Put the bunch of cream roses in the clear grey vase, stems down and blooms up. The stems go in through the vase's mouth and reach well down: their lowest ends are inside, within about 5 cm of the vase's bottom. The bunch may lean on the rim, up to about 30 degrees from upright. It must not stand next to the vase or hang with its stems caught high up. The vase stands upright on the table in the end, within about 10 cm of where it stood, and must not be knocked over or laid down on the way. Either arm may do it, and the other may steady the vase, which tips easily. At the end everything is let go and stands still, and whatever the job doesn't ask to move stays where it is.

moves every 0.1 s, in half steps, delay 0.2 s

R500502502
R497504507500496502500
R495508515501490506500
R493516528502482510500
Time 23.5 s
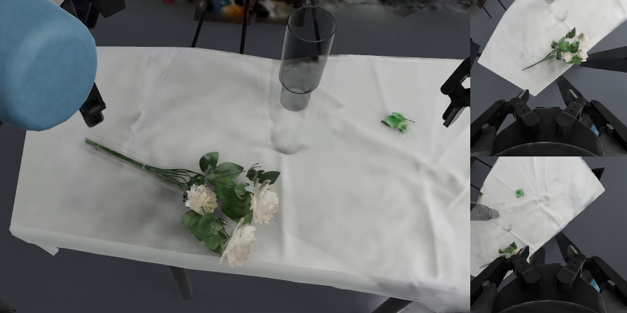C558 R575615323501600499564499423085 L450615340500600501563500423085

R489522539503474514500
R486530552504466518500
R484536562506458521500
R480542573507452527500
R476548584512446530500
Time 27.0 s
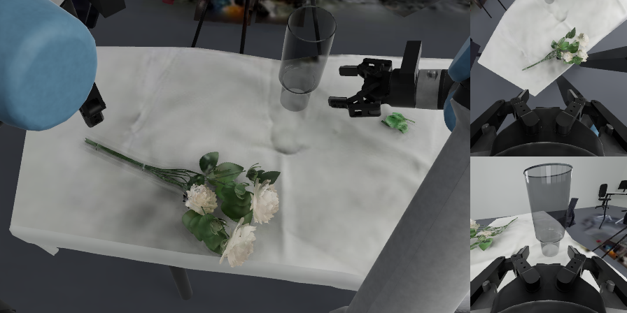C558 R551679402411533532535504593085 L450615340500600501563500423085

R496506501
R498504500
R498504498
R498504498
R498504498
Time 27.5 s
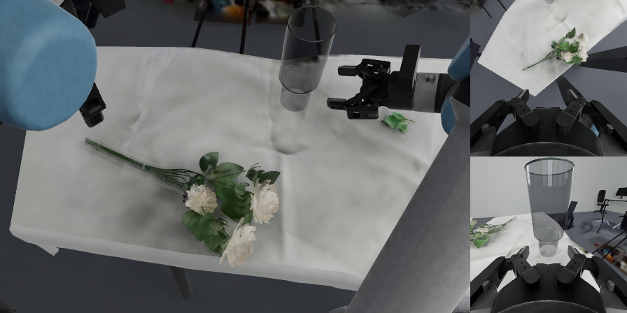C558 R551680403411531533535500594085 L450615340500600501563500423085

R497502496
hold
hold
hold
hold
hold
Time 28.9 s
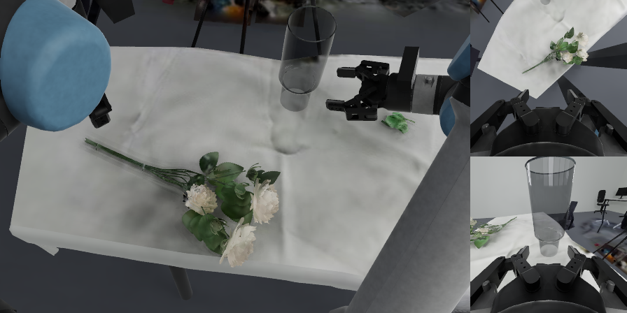C558 R550681403411530533535500594085 L453618343500600501557501418085

L578652556498590500500
L579662550498596502500
L575668540498598502500
L571668529500598500500
L561662519500594500500
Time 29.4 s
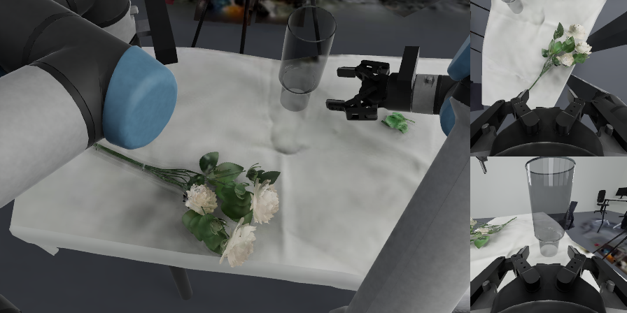C558 R550681403411530533535500594085 L464638352500600500518500402085

L553648510500588500500
L541630502500576500500
L532608498498564500500
L522580496498546500500
L513552495498530500500
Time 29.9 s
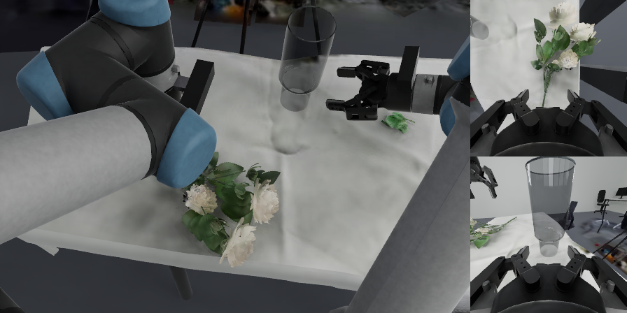C558 R550681403411530533535500594085 L473661355500600500472500404085

L507530496500518500500
L505516497500510500500
L504508497
L502506498
L502504498
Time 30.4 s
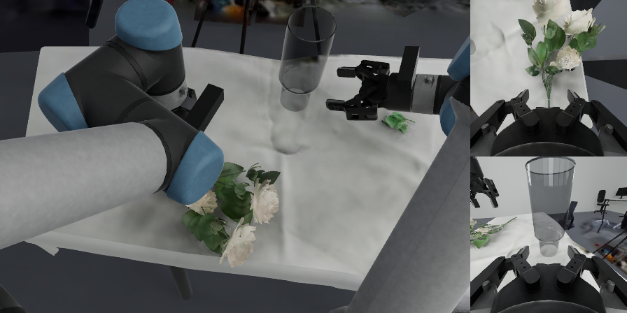C558 R550681403411530533535500594085 L475669355500600500457500410085

hold
hold
hold
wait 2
R493506504 L498510502500498500479
R485512507 L498522502500498500479
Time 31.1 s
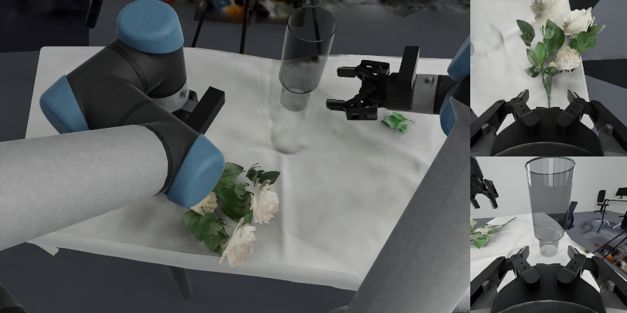C558 R550681403411530533535500594085 L475669354500600500456500410085

R478518511 L500534502500498500479
R472524512 L500542502
R470526512 L500546502500498500489
R467528511 L498548502
R467530511 L498550502
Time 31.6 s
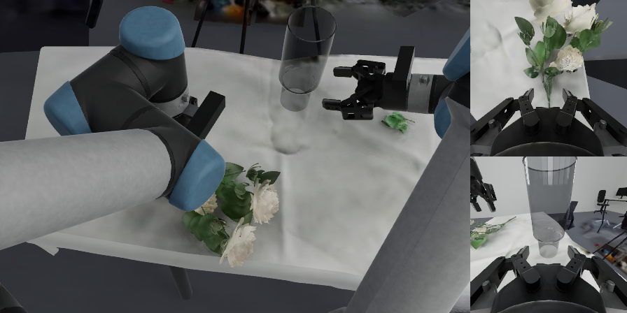C558 R548682404411531533535500594085 L475673354500600500456500410064

R467528511500498500500 L498548502
R465528509 L498548502500496500500
R465524509 L498546502
R467522511 L498544502
R469520510 L498542502
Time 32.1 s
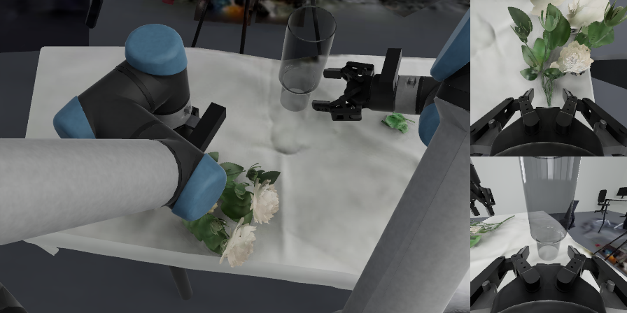C558 R543686406411531533535500594085 L475680355500600500456500410064

R471518510 L498538502
R475516509 L498534502
R477516507 L498532502
R479514506 L498528500
R481514506 L498526500
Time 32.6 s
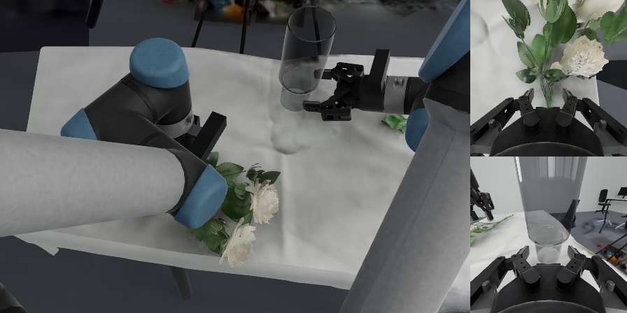C558 R539688407411531533534500594085 L475686355500600500457500410064

R483512505 L498522500
R483510505 L498520500
R485510505 L498518502
R485508505 L498516502
R486508503 L498516502
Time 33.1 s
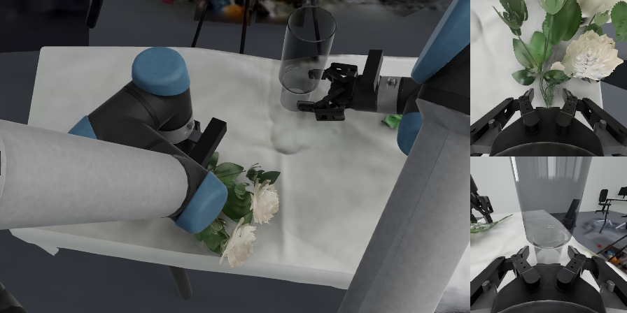C558 R536689408411531533534500594085 L475690355500600500457500410064

R486506503 L498514500
R488506502 L498514500
R488506502 L498512500
R490506502 L498510500
R490506502 L498510500
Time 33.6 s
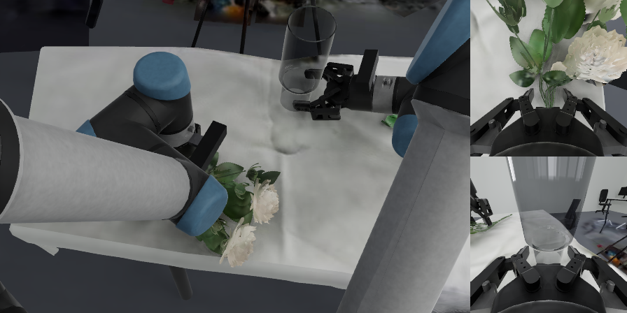C558 R535690409411531533534500594085 L475692355500600500457500410064

R490506502 L498508502
R492506502 L498508502
R492506502 L498508502
R492506502 L498508500
R492506502 L498508500
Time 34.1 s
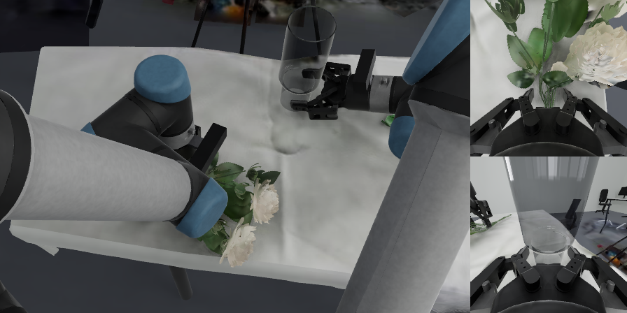C558 R533690409411531533534500594085 L475694355500600500457500410064

R490506502 L498508500
R490506502 L498508500
R490506502 L498508502
R492504502 L498506502
R496504501 L498504502500500500460
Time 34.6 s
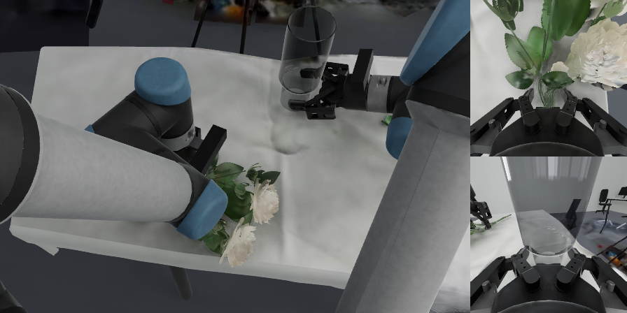C558 R532690410411531533534500594085 L475695355500600500457500410064

R498504500 L498502500500500500460
R498504500 L498502500500500500460
R498504498
R498504498 L498500500500500500460
L498500500500500500460
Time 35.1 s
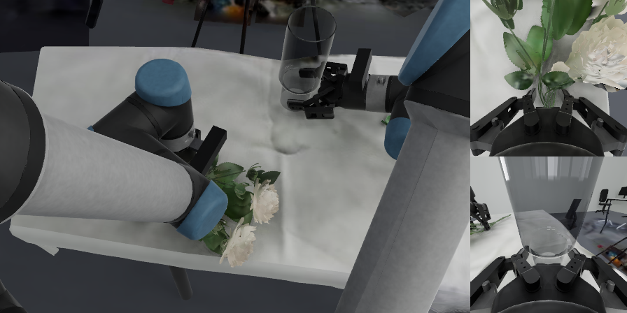C558 R532690410411531533534500594085 L475696355500600500457500410047

L498500500500500500465
L500500500500500500465
L500500500500500500465
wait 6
R500500500500500498460
R500500500500500498460
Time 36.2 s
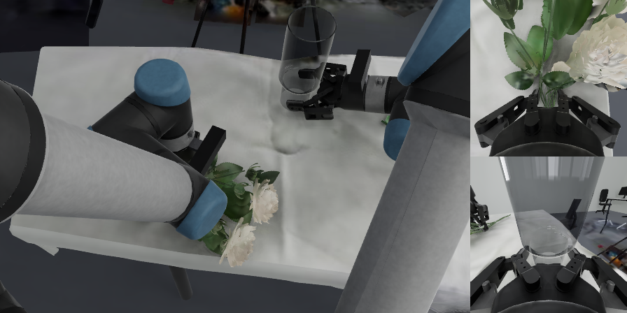C558 R531691410411531533534500594085 L475696355500600500457500410035

R500500500500500498460
hold
R500498500500500500460
R500498500500500500460
R500498500500500500460
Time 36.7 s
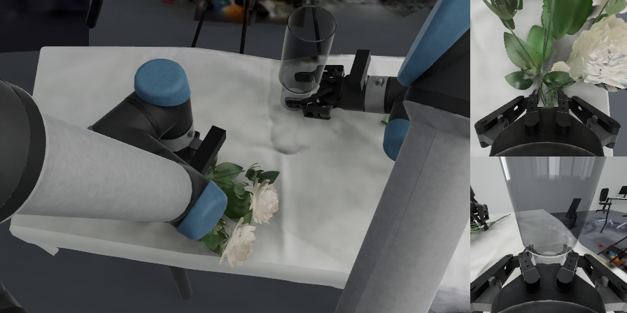C558 R531691410411531533534500594066 L475696355500600500457500410035

R500498502500500500460
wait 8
L507488507503494495490
L527452523508480480490
L552394547517462460490
L573322569526444434490
L584250585532430412490
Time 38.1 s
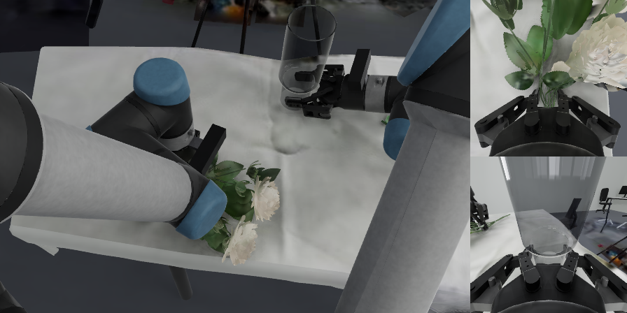C558 R531691410411531533534500594066 L476694356502600501460502408035

L567282570526442424490
L560238566528440413490
L538300546520458435490
L532262537520458427490
L521240524521460420490
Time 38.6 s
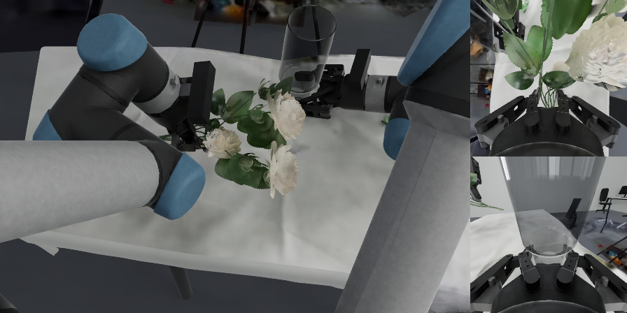C558 R531691410411531533534500594066 L487665366536591519494523403034

L513286516516470436490
L505288505516472438490
L500330498513480451490
L497376496509486465490
L496418499506492478490
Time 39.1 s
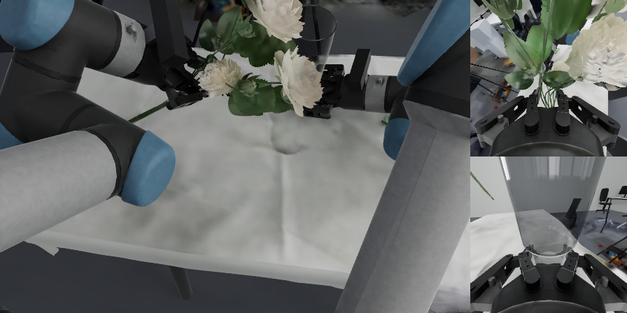C558 R531691410411531533534500594066 L490633369559572536522528407034

L496452501504496489490
L498472502503498493490
L498482502
L498486502
L498488502
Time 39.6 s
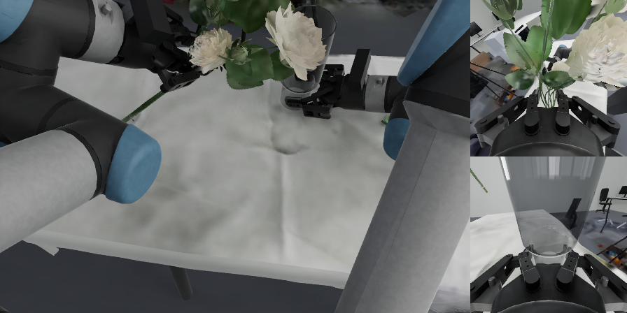C558 R531691410411531533534500594066 L490622368565564540529528408034

L498492502
L500496502
hold
hold
hold
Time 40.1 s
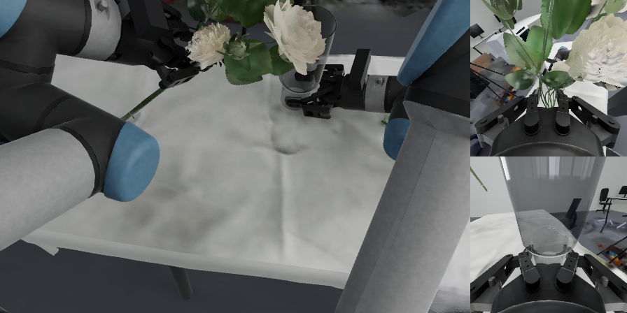C558 R531691410411531533534500594066 L490620369566563541530528409034

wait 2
L507494507502500498490
L526468529504496487490
L555428562505492475490
L587386597508490456490
L615348626509488441490
L635322645510490427490
L608358613508494439490
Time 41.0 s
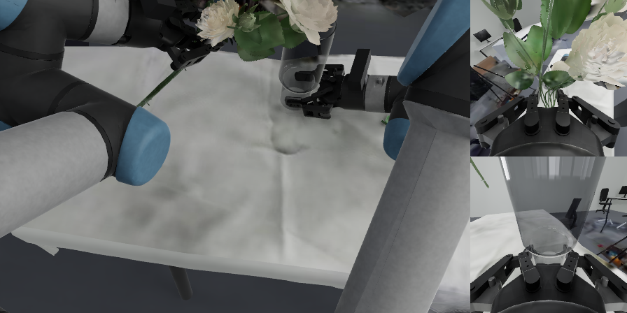C558 R531691410411531533534500594066 L495612375570555544535527410034

L612354614509498433490
L613360606509504431490
L614362604508508425490
L610376594508514425490
L599398576506516429490
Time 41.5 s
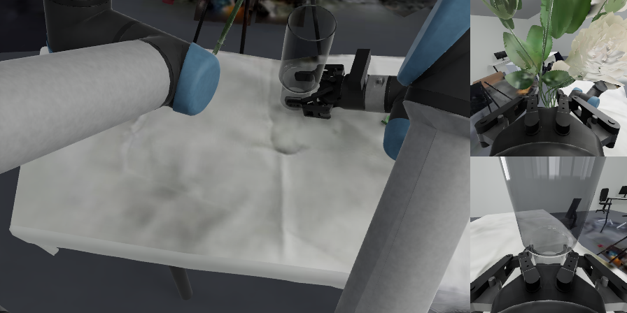C558 R531691410411531533534500594066 L513589394583526549546517413034

L581426557507518442490
L558452537504516456490
L537474523503512473490
L521488512501508484490
L511496506500504492490
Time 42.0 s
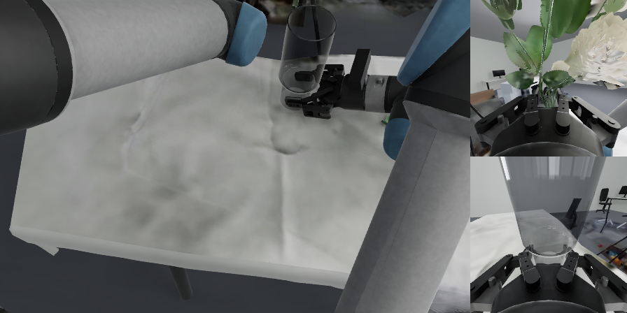C558 R531691410411531533534500594066 L526574406590495543544505410034

L507500503
hold
hold
hold
hold
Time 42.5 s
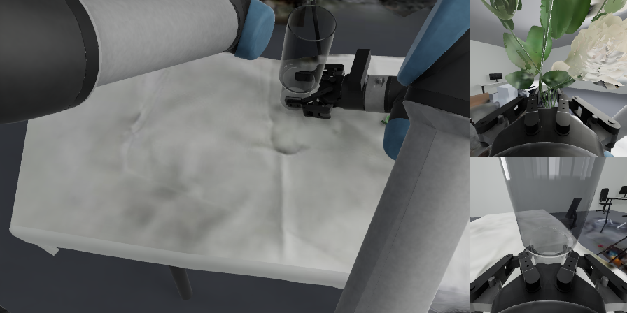C558 R531691410411531533534500594066 L528573407591490541542503409034

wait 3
L503516504
L509564515
L519632525
L525706532
L526770527
L518728519
L511750506
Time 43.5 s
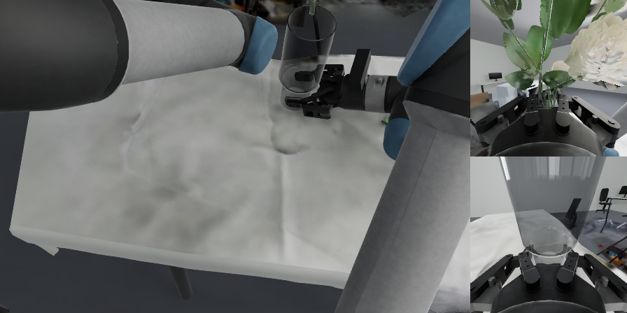C558 R531691410411531533534500594066 L531586409591489541541503409034

L504750491
L498744482
L494706479
L492644481
L493588487
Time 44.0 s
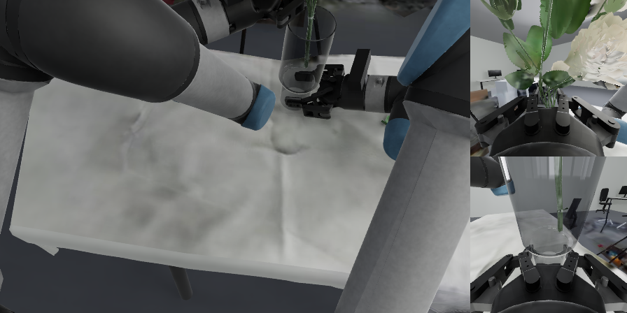C558 R531691410411531533534500594066 L533623410591489541541503409034

L496548491
L497524495
L497512496
L498506498
L498504498
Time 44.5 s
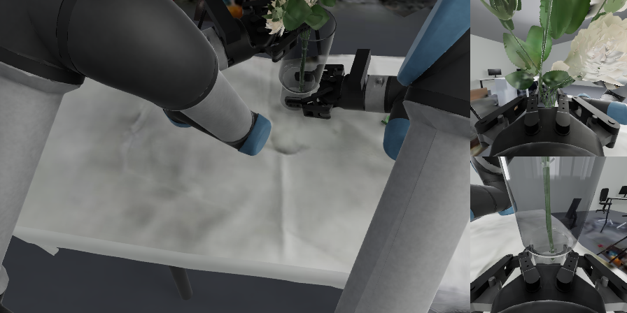C558 R531691410411531533534500594066 L532637409591489541541503409034

hold
hold
hold
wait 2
L500498502500500500540
L500498502500500500540
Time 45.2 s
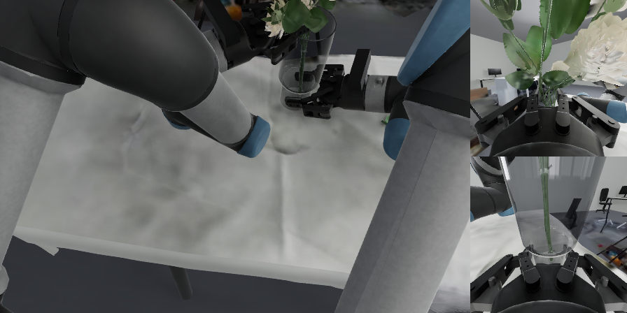C558 R531691410411531533534500594066 L532638408591490541541503409034

L500498502500500500540
L500498502500500500540
L500498500500500500540
L500498500500500500533
L500498500502500500518
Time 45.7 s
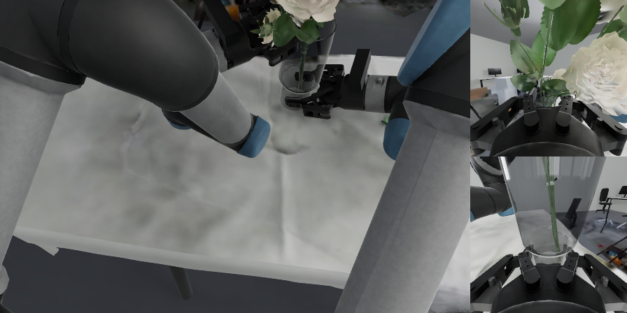C558 R531691410411531533534500594066 L532638408591490541541503409059

L500498500502500500511
L500496500502500500509
hold
hold
hold
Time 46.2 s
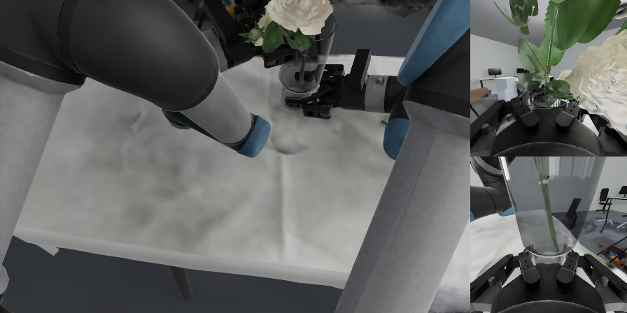C558 R531691410411531533534500594066 L532638408591490541541503409085

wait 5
L489502496
R500502500 L480504492
L473504489
L469506486
R500502500 L471506487
L473510487
L477512488498500502500
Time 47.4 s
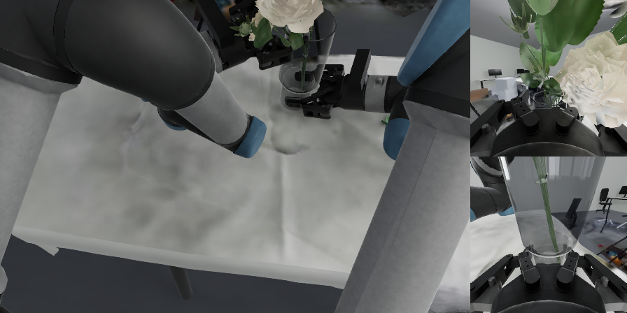C558 R531691410411531533534500594066 L529638407591489541541504409085

L478514490
L480514490
L482514491496500503500
L484514491
L486512493
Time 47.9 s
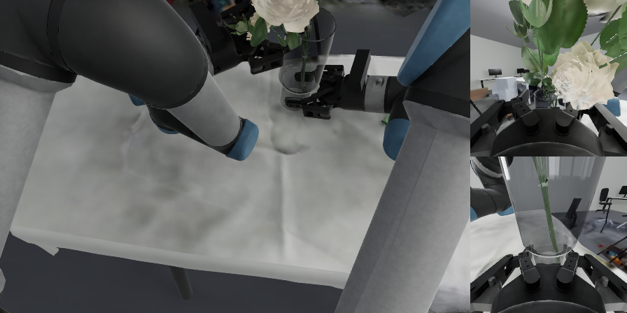C558 R531691410411531533534500594066 L526639406591490541541504409085

L487510494
L489510494
L489510494498500502500
L489510494
L491510494497500505500
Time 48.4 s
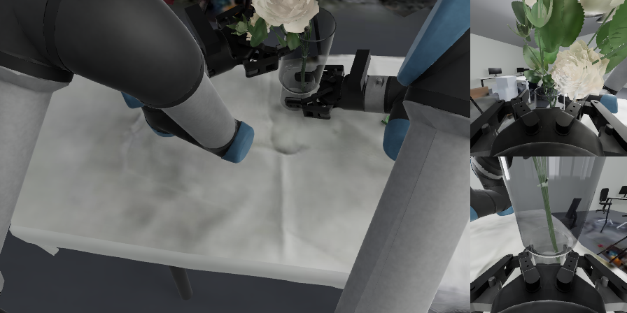C558 R531691410411531533534500594066 L524640405591491541541504409085

L491510496
L491508496
L491508496
L491508496
L493508495
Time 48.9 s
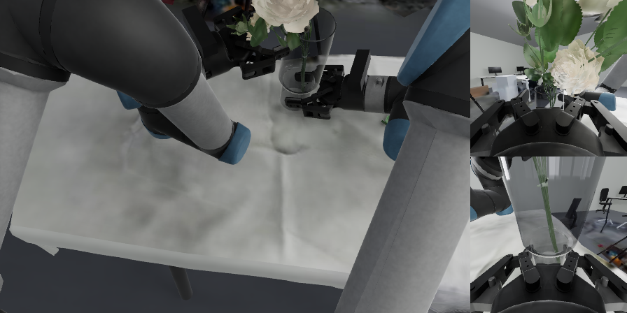C558 R531691410411531533534500594066 L523641404591493541541504409085

L493508495
L493508495498500502500
L493508497
L493510497
L493510497
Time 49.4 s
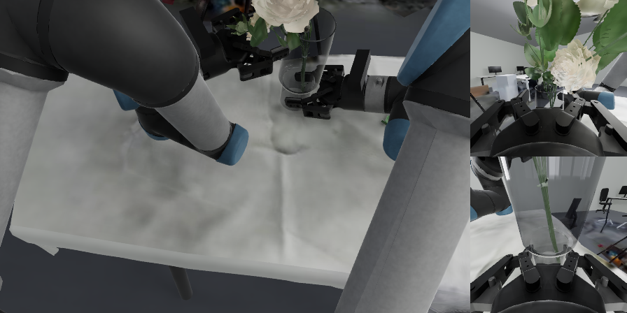C558 R531691410411531533534500594066 L522642404591493541541504409085

L493508497498500502500
L495508497
L495506497
L498506498
L498504498
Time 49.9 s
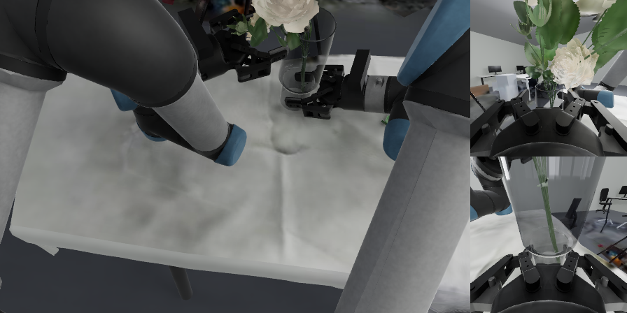C558 R531691410411531533534500594066 L521642403591494541541504409085

L498504498
hold
hold
hold
hold
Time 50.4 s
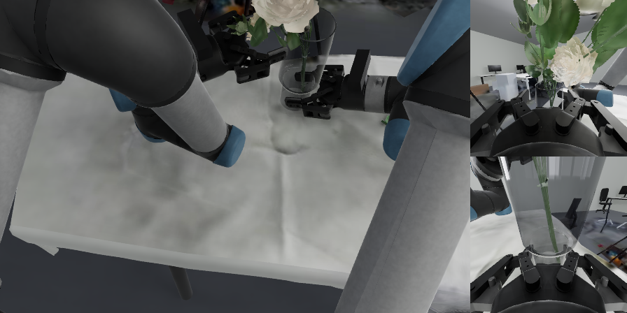C558 R531691410411531533534500594066 L520643403591495541541503409085

hold
R500500500500500500519
R500500500500500500519
R500500500500500500519
R500500500500500500519
R500500500500500500518
